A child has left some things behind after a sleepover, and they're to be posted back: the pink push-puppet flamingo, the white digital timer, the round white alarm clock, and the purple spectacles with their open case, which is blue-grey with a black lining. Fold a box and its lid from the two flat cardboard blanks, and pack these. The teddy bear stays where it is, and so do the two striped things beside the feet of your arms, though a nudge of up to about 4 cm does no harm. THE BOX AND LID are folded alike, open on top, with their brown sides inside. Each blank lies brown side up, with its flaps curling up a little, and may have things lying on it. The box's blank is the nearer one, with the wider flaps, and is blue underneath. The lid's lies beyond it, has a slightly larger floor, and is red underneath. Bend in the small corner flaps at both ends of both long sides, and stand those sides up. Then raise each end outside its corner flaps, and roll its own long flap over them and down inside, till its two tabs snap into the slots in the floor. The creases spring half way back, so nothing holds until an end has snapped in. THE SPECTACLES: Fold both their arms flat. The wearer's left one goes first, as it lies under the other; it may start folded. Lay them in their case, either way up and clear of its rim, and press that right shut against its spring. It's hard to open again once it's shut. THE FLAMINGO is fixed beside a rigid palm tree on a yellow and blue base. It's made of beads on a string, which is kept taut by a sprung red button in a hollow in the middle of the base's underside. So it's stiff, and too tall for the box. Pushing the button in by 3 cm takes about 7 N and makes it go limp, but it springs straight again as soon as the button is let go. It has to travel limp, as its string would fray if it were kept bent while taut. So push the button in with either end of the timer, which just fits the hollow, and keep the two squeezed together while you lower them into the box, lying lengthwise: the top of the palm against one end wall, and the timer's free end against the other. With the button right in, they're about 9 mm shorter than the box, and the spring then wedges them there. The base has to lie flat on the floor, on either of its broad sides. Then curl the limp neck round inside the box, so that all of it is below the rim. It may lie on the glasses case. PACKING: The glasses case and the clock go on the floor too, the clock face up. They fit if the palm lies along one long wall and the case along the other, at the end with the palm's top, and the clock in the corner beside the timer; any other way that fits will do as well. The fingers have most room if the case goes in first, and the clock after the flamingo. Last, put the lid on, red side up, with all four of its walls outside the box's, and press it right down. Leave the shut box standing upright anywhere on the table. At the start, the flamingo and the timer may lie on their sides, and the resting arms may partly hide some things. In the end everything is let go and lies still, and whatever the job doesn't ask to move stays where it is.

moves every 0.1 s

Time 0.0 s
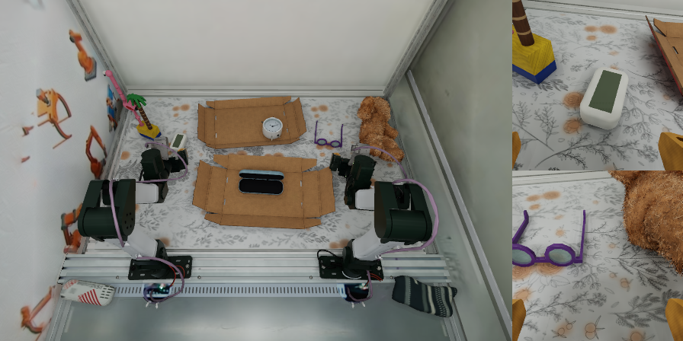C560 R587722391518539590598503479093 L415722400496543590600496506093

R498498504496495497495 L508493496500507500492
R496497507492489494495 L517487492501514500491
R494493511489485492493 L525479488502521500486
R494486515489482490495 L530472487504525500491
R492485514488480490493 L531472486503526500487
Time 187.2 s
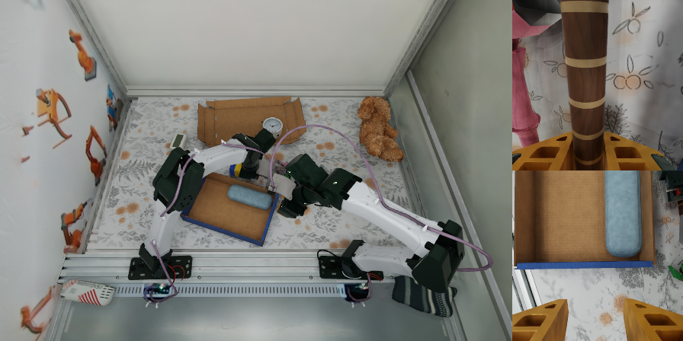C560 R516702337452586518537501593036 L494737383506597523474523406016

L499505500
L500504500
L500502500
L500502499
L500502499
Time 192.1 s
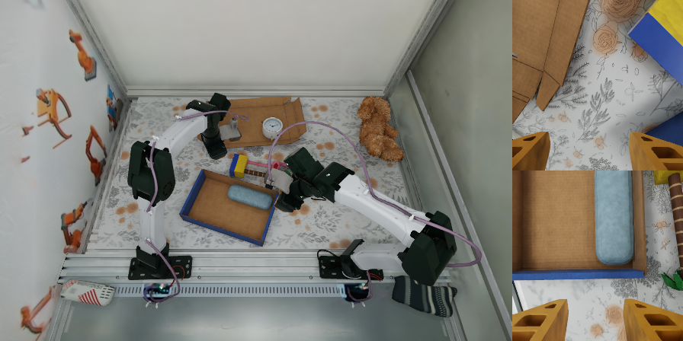C560 R514706344451585516537503593036 L459718400498598518542517411054

R478491535505495508500 L478477513501484493500
R477493538505494509500 L473479515501482493505
R475494539505494509500 L471485514499480493505
R478494536505495508500 L477489511498484494500
R477495538505494508500 L475497513498482494500
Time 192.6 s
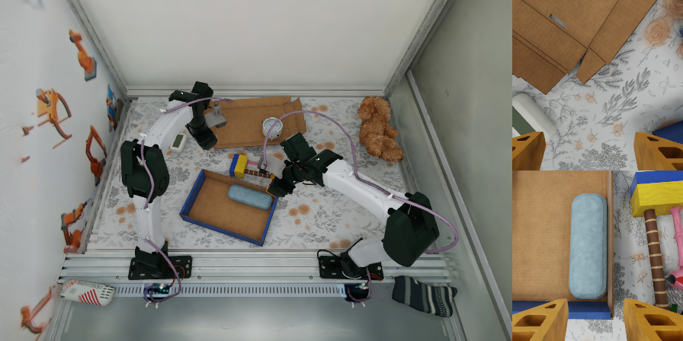C560 R508706357444581517533503594036 L448713406499598519562516423060

R476494540505494509500 L475504514497482494500
R479494537504495508500 L480504511498485494500
R479496538504495508500 L477504515499483494507
R477496539504494509500 L475503517500481494507
R479496536504495508500 L481501516500484494500
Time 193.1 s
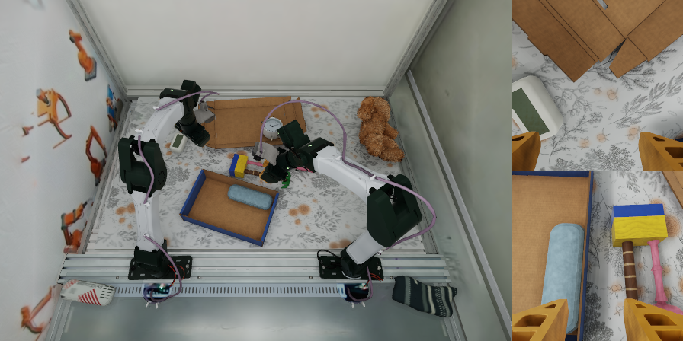C560 R502706370437576517530503595036 L439717411499599516577511437066

R483510532504496506500 L478503517500483494500
R486522527503497504500 L476503518500482493500
R488523524502497502500 L480502516500484494500
R488530525502498502500 L476503516500483494506
R488532527502498502500 L475504515499482494506
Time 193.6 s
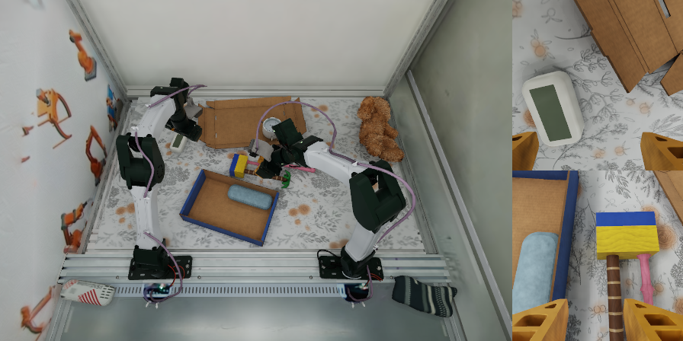C560 R498715378435574517528503596036 L430721417499599516588508454070

R489527525503498502500 L479503514499484494500
R493529519502498502500 L478503514499484494500
R494525514503498502500 L479503511499484494500
R495525510502499502500 L481502511499485494500
R498527506 L484501508499488495500
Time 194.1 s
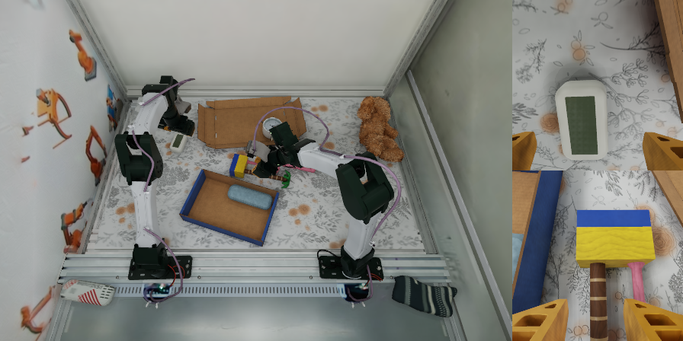C560 R496722383434573518528501596036 L422724423500599515595504470071

R500523503 L491504504499492496500
R500516503 L496506501499495497500
R500512503 L499507500499497497500
R501512502 L499510500498498497500
R501513501 L499513499498499497500
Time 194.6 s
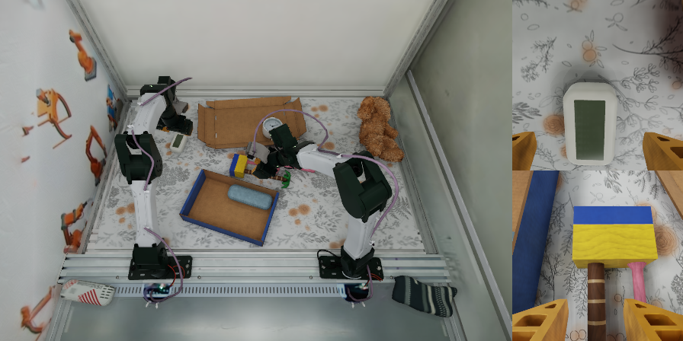C560 R496725383433572519528500596036 L420726423500599514597503476071

R501513501 L499514500498499497500
R501513501 L499514501499499497500
R501514501 L498510503
R501514501 L498508503
R501514501 L498505504
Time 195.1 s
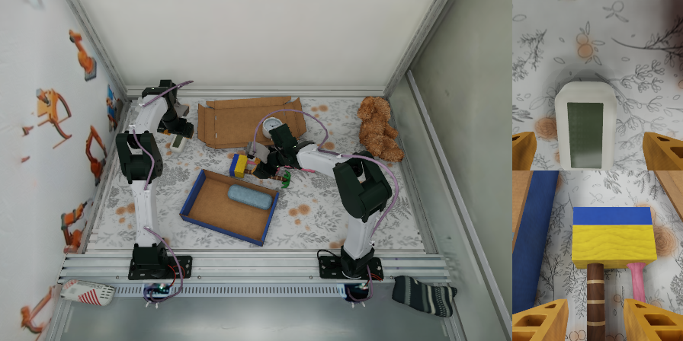C560 R496725383433572519528500596036 L420729423501599512597502476071

R502514500 L498503504
R502514500 L498502504
R502512500 L498502503
R501509500 L498502503
R501508501 L498502503
R501508500 L498502503
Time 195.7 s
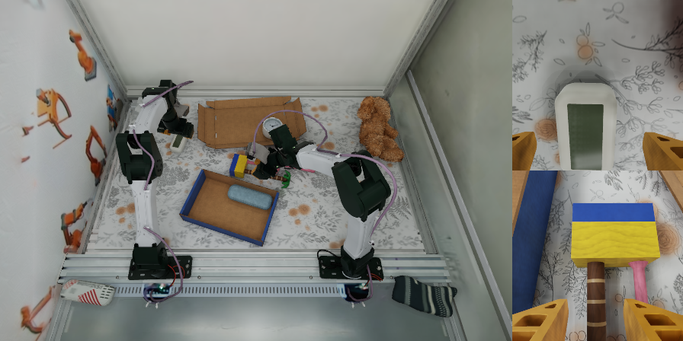C560 R496726383433572518528501596036 L421729423501599512597502476071

R501508500 L498503503
R501509500 L498502503
R501508500 L497502502
R501508500 L497502502
R501508500 L497503502
R501508500 L497502502
R501508500 L498503502
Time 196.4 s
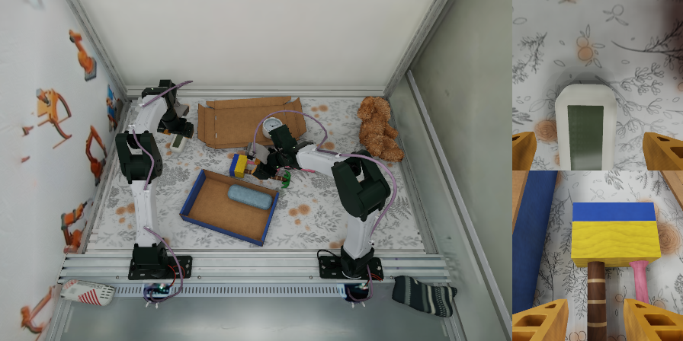C560 R496727383433572518528501596036 L420729423502599512597501476071

R501507501 L498503502
R501505501 L498502502
L498502502
L498502502
L498502502
L498503502
L498503502
L498502502
L498503502
L498502502
R500506501 L498512502
